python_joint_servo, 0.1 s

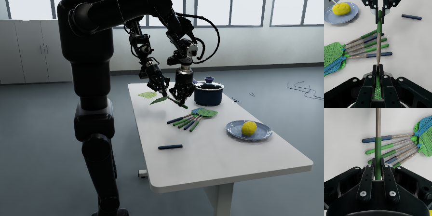R joints 103 -12 -50 72 -113 -3 37, 376 -120 113, -1 25 -97, 95 31 8, 13. L joints -75 26 24 -99 -79 2 -9, 330 23 115, 28 -68 -67, -94 -34 -5, 8. Camera 69 -1220 509, 18 92 -35, 98 -19 0
right.servo_j([1.801, -0.206, -0.871, 1.257, -1.970, -0.055, 0.644])
right.gripper.move(0.013)
left.servo_j([-1.308, 0.461, 0.416, -1.734, -1.379, 0.031, -0.160])
left.gripper.move(0.008)

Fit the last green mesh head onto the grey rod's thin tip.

right.gripper.move(0.000)
left.servo_j([-1.349, 0.437, 0.397, -1.743, -1.436, 0.108, -0.174])
left.gripper.move(0.000)
